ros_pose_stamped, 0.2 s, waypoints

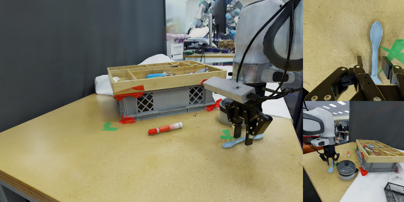R 421 60 16, -1 0 -100, 87 -49 -1, 38. Camera 311 581 312, 61 -71 -35, -77 -64 -4
pose: {position: {x: 0.4208, y: 0.0604, z: 0.0155}, orientation: {x: -0.864, y: -0.503, z: 0.006, w: 0.002}}
gripper: {position: 0.0381}

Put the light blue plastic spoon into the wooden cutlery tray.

pose: {position: {x: 0.4256, y: 0.0590, z: 0.0156}, orientation: {x: -0.859, y: -0.512, z: 0.001, w: 0.001}}
gripper: {position: 0.0385}
